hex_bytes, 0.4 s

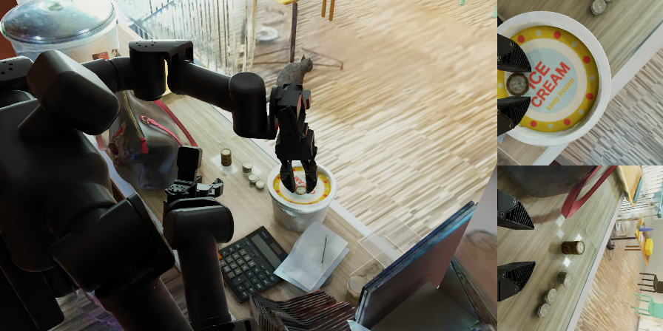R -111 867 876, 19 50 84, 97 0 -22, 39. L 119 811 806, 16 99 -2, 96 -16 -21, 29. Camera 936, 0 68 74, 100 1 0

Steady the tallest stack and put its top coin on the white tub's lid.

8008008008008008009DB7F97F185580080080098E
